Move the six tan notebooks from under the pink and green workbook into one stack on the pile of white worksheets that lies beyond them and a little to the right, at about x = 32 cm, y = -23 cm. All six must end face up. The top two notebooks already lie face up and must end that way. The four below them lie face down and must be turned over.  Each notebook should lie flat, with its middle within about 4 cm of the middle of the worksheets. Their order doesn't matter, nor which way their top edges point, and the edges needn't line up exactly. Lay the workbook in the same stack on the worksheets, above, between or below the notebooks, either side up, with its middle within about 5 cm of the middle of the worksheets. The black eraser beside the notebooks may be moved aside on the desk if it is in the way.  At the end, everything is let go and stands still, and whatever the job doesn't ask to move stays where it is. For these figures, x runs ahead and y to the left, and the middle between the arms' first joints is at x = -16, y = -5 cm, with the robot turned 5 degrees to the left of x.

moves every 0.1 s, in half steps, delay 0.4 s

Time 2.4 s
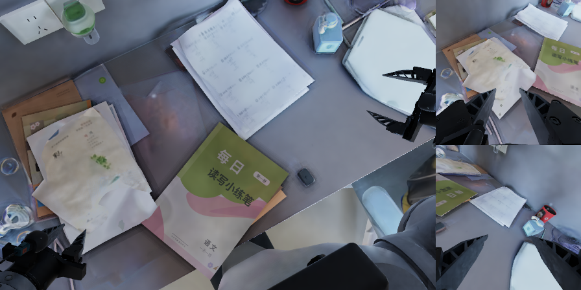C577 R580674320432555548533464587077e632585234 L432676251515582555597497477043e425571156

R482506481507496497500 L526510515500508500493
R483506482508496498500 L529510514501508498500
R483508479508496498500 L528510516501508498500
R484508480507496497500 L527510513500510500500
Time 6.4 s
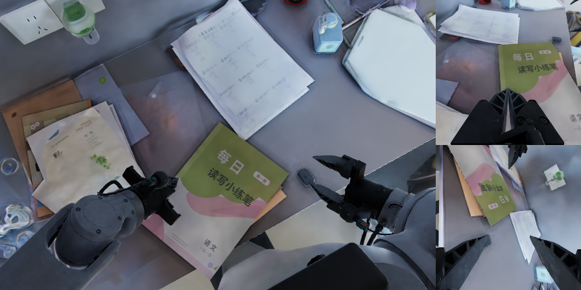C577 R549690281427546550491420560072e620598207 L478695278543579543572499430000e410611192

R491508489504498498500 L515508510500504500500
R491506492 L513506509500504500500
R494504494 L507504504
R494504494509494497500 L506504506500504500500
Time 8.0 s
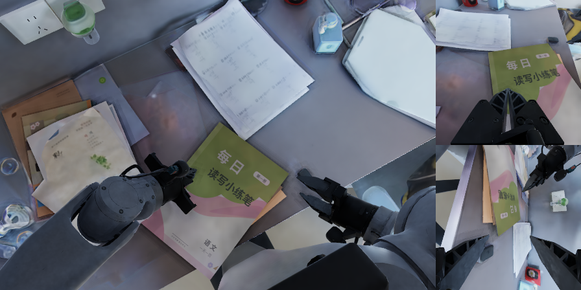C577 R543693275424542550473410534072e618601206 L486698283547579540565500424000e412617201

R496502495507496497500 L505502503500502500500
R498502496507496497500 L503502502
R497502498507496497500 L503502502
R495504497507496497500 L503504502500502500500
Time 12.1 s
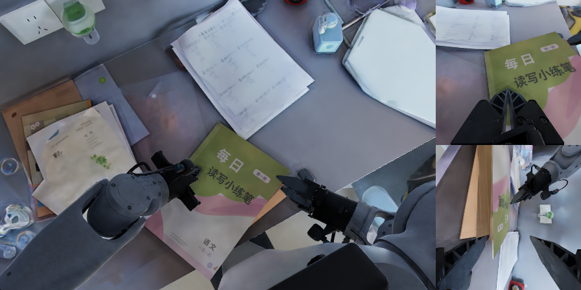C577 R532691277416526548479404516072e617612211 L488704285548578540563500423000e413620204

R499490502502500504500 L500504493
R499490502 L500504493
R500492500501500506500 L500506493
R502492501 L500506493
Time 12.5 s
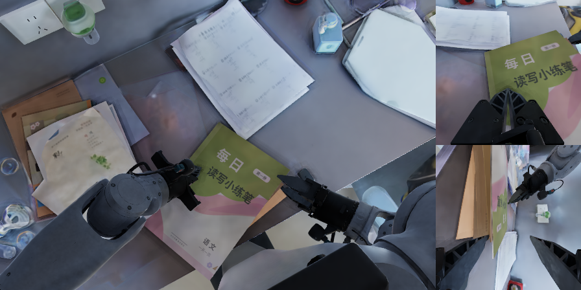C577 R532690277416524548481403516072e618612211 L488704285548578540563500423000e413620204

R501496503 L500506493
L500506493
L500506493
L500506493
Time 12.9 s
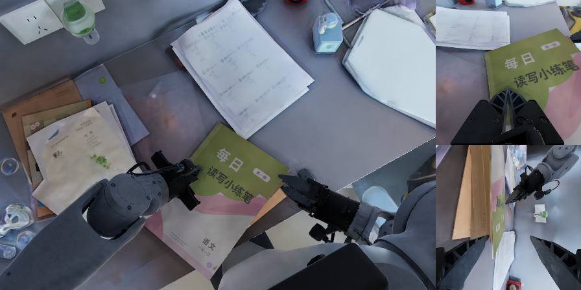C577 R532689277415522548484402515072e618612211 L488703285548578540563501423000e413620204

L500506493
L500506493
L500506493
L500506493
R486500500499490502500 L500506493
R475502498498482503500 L500504493
R471504500498480503500 L500504493
R471506497496480502500 L500506493
R471506497496478502500 L500506493
R472506498498478503500 L498506492
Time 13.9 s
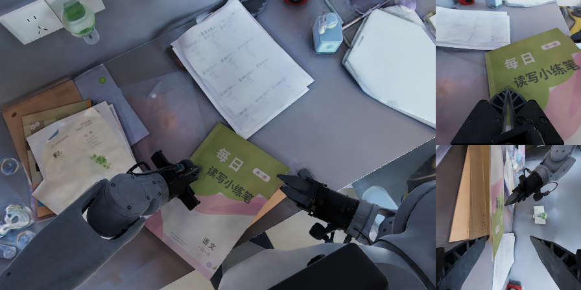C577 R530689277412520543485402515072e619614214 L488703285548578540563501423000e413620204

R471506500498480503500 L498506492
R469506499498480503500 L501506491
R469504499498480503500 L501506491
R483508501498488499484 L500504493
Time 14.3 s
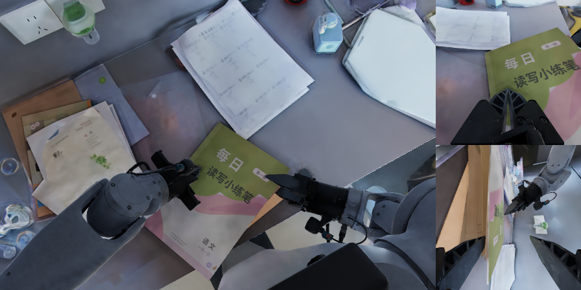C577 R523690276405519527485402515072e621619222 L488703285548578540563501423000e413620204

R494510501498496496484 L500504493
R500510500496500495476 L500504493
R500508500495500497483 L501504491
R499508497495500497477 L501504491
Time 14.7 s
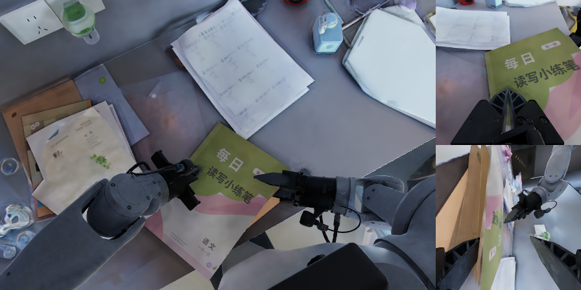C577 R519691276403519516484403515062e621623228 L488703285548578540563501423000e413620204

R499508497496500495484 L501504491
R501508498496500495478 L501492491
R501506498495500497484 L501480491
R501506498497500498491 L501484496
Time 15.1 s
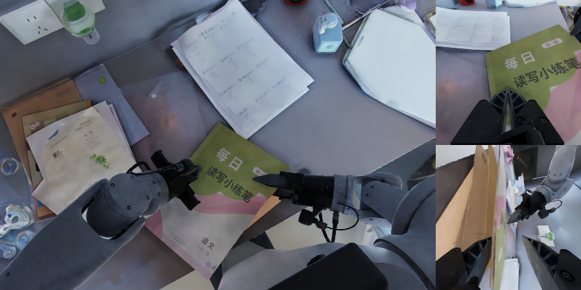C577 R519693276404523515480404518033e621623228 L488703285548578540563501423000e413620204

R502504497499500497484 L496480499
R502504497499500497485 L490472501
R502504497498500499493 L486468500
R502504497498500499494 L486468500
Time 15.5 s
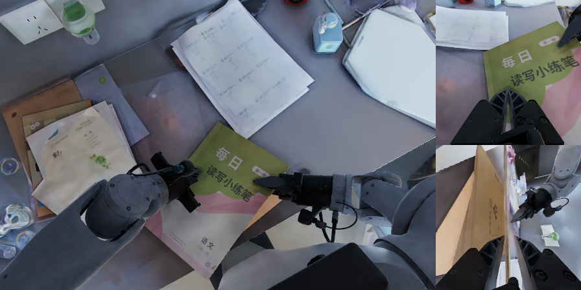C577 R519694276404524515479404521014e621623228 L488702283548579538563499422000e413618203

R502506497498500499494 L486468500
R502506497 L486466503
R501504498 L487470501
R502488501506500494494 L479456496
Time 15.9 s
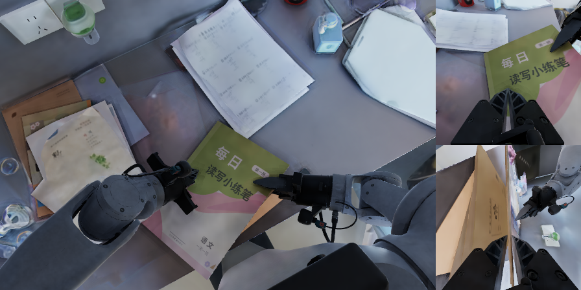C577 R519694276404525515478405521007e621623228 L486696282548579538563499422000e411615201

R505472503512500489494 L469442489
R511476512509500494494 L472452496
R515490517 L483472501
R518498524 L490480501
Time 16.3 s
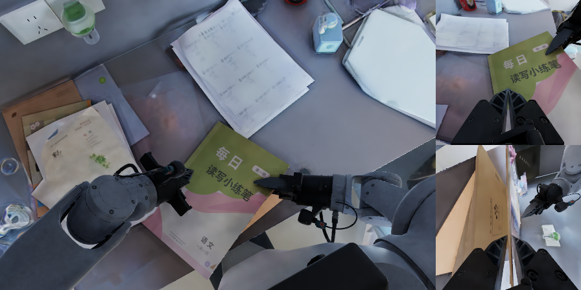C577 R519693276405528516475405518006e622622228 L483689280549579538563498422000e410611197

R517500526 L490478501
R516498527 L490478501
R517496528 L490480501
R517498528 L490480501
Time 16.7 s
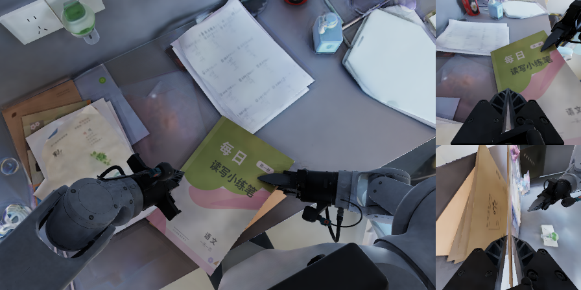C577 R522691279406529516474405516006e623619229 L480684279548579538563499422000e409607193

R516498527 L490478501
R509498518 L494484501
R507496514 L493482500
R506494516 L489474498
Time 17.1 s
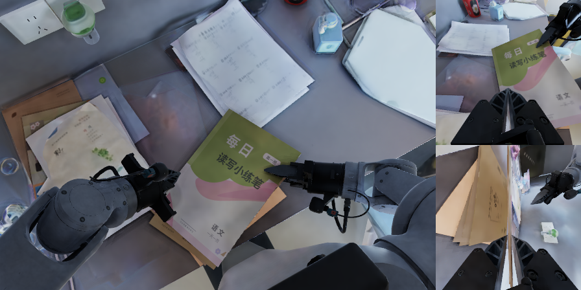C577 R526692284406529516474405517006e624619231 L478681278548579538563499423000e408605191

R508492520 L484468499
R507492519503500502494 L484468499
R508494517 L485472497
R510464543511498517494 L476456493
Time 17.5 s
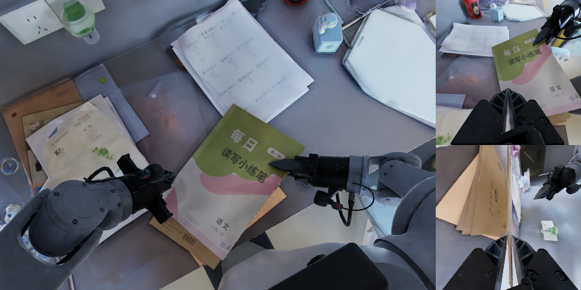C577 R528691287406529516474405516006e625618233 L476677277548579538563499422000e408602189

R513432571519496529494 L469440489
R513430578521496526494 L462434492
R509438569519498522494 L462434489
R505464539513498513494 L476458496
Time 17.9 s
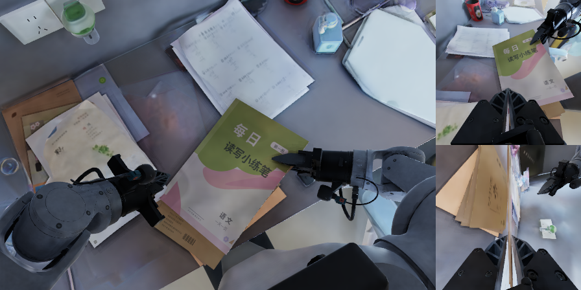C577 R530685293403520516482402512006e625619237 L473670275549579537563498422000e409597184

R502490516505500503494 L491484503
L501496503
L501496503
L501496503
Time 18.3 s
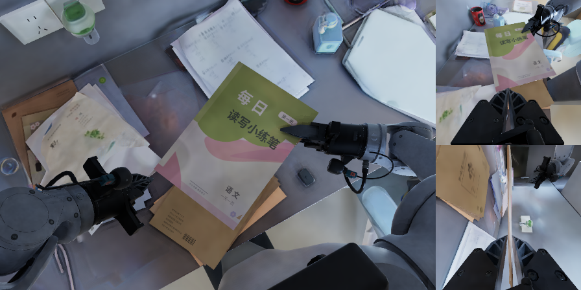C577 R531676303401505516495400501006e626620242 L467661273548579538563499423000e410593178

L501496503
hold
hold
hold
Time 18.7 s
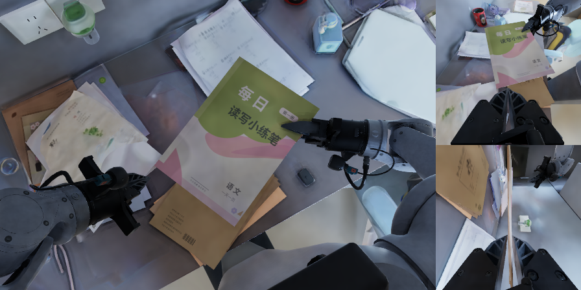C577 R532676303401506516494400501006e625621242 L467661273548579538563499423000e410592178

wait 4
R497502491 L491508499
R494504479499500497494 L482516498
R496506481 L482516498
R499508480 L483520496
R498510477498500496494 L481524497
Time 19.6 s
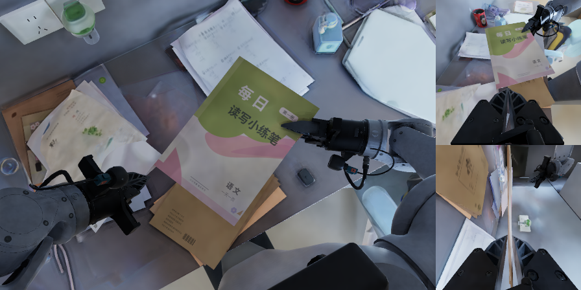C577 R531676304402505517495400501006e625621242 L467660274548578539563500422000e410592178

R496512473 L479528496
R496512473499500494494 L479528496
R497510479 L483524496
R498508477 L483524496
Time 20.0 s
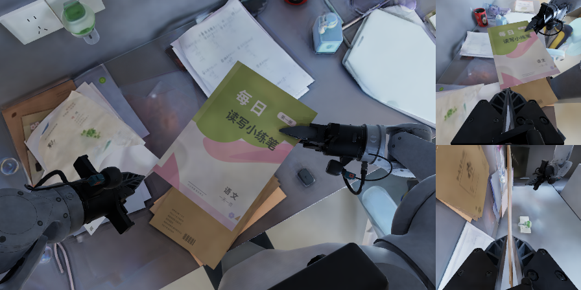C577 R530676300402507517493400501006e626620240 L463664274548578539563500422000e410592177

R497510476498500496494 L483526496
R495512475 L482528495
R495512475498500496494 L482528495
R497512476499500494494 L482528495
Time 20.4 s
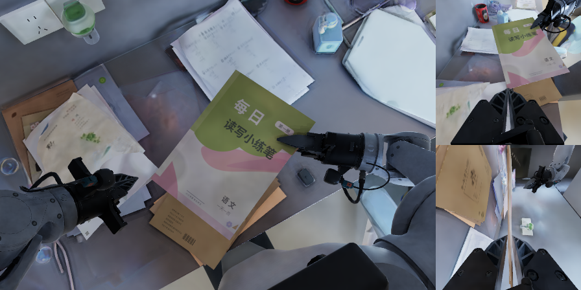C577 R529678296402509517491400501006e626619238 L459668274548579539563500423000e410593177

R497508479 L488522497
R497508479498500496494 L488522497
R496510478 L486526496
R497512476496500495494 L484530494
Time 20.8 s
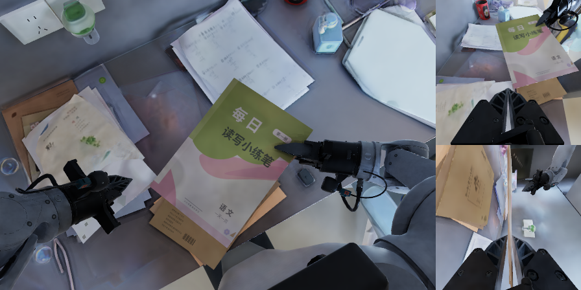C577 R528680292402512517489401502006e626618236 L456672273548579539563500423000e410593177

R497512476497500493494 L484530494
R495510475 L483528496
R496510478 L486524496
R497510479498500496494 L486526496
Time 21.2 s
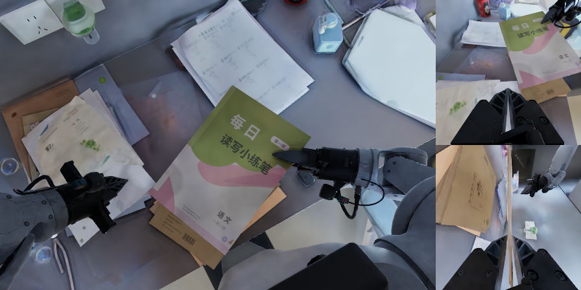C577 R527681288402514517486401503006e626617234 L453677273548579540563500423000e410594178

R497510479 L486528496
R497510476498500496494 L484530494
R497512476497500493494 L484530494
R496512478 L484528494
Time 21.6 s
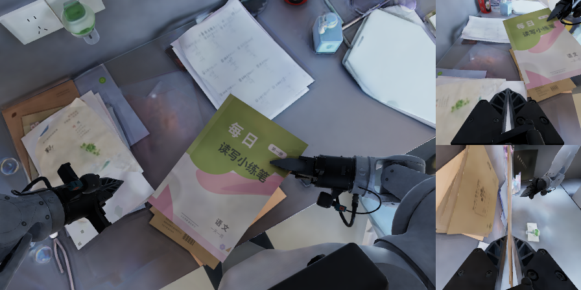C577 R526683285403516517484401503006e626616232 L450681273548578540563500423000e410595179

R497508483 L492520494
R498508484 L493520496
R498508484498500496494 L493522496
R498508484 L492524494
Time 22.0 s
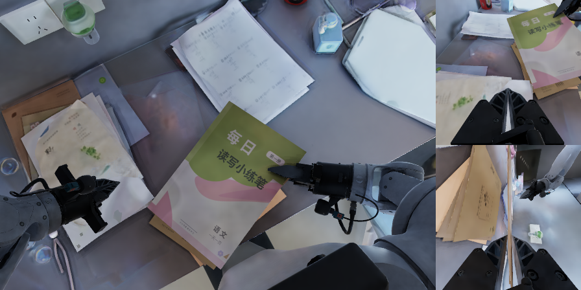C577 R525684281403519517481402504006e626616231 L446686273548578540563500423000e409597180

R499508487498500496494 L493522496
R499508487 L493520496
R499506487 L493518496
R499506487 L495516497
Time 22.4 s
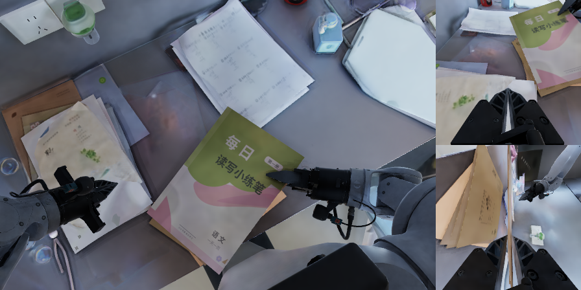C577 R525685279404520517480402505006e625615230 L445689273548578539563500423000e409598182

R501508488499500497494 L496516495
R501506491 L498514496
R501506491 L498512496
R500508493 L499512497
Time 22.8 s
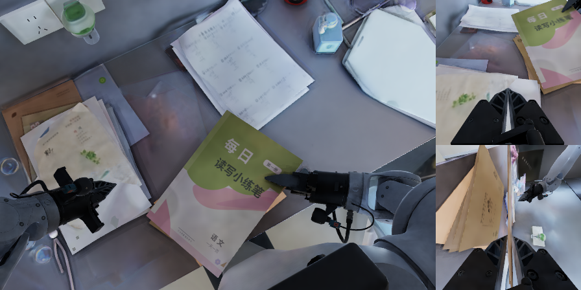C577 R524686277404522517479402505006e625615229 L443692273548579539563500423000e409599182

R502510494 L499514494
R502508497 L499512494
R502506497 L499512494
R501508496 L501512496
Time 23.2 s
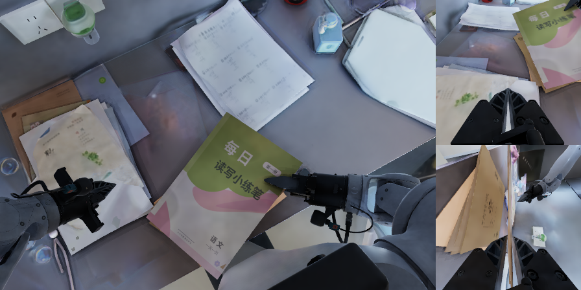C577 R524687276404522517478403506006e625615229 L443693273548579539563500423000e409600183

R501508496 L501512496
R502506497 L499510497
R502506497 L499510497
R502508497 L501510496
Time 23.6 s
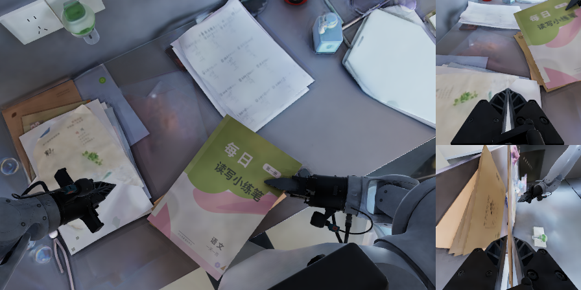C577 R524688276404523517478403506006e625616229 L442695273548579539563500423000e409600184

R501506498 L501510496
R501506498 L501512496
R501506496 L501512496
R501508496 L499510494
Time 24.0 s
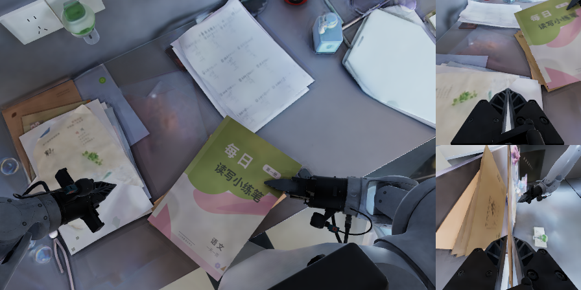C577 R524689275404522517478403506006e625616229 L442696273548579539563500423000e409601184

R502506497 L499508494
R501504498 L501508496
R501504498 L502506497
R501504498 L501506496
